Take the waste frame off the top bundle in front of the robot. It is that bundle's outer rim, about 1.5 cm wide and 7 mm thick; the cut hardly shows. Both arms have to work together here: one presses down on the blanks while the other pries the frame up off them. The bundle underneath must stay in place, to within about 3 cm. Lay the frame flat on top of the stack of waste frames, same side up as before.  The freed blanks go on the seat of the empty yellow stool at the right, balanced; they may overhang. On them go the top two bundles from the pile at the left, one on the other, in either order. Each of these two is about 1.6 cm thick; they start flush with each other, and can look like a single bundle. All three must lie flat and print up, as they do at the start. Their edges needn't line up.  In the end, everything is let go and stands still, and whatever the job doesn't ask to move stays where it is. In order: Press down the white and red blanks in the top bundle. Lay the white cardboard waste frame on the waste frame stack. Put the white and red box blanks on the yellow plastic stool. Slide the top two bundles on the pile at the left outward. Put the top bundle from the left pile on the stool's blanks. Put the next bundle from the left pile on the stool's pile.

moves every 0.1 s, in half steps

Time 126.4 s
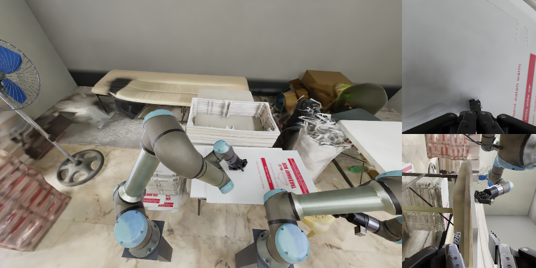C546 R680726328412500548500400500040 L574724381557582505581442508000

R480498512500500500478
R476498513500500498478
R473498517500500498478
R472498515500500500493
R474498515
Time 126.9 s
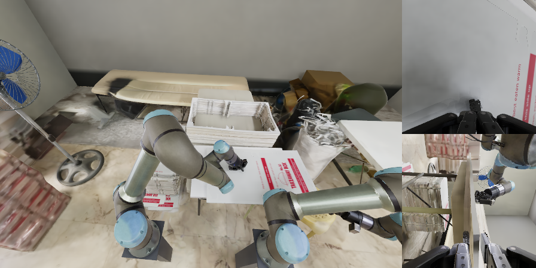C546 R674726331412500548500400500018 L574724381557582505581442508000

R474498515
R480498512
R489498506500500498482
R496498503500500498482
R500498500500500500482
